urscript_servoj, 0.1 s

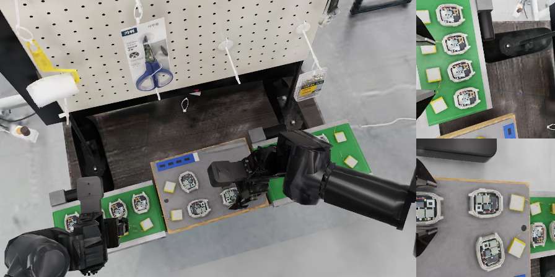R joints -55 -33 81 -82 -16 33 50, 470 -82 129, -1 42 -91, 100 3 0, 48. L joints -31 48 -45 -100 100 53 53, 459 219 171, 42 -6 -91, -14 -99 0, 56. Camera 161 56 1198, 40 -10 -91, -25 -97 0
servoj([-0.9549, -0.5724, 1.4158, -1.4304, -0.2837, 0.5755, 0.8687]) # right
rq_move(139) # right
servoj([-0.5439, 0.8408, -0.7939, -1.7494, 1.7511, 0.9213, 0.9260]) # left
rq_move(121) # left

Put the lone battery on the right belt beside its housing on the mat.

servoj([-0.9829, -0.6104, 1.4010, -1.5104, -0.3036, 0.6360, 0.8848]) # right
rq_move(122) # right
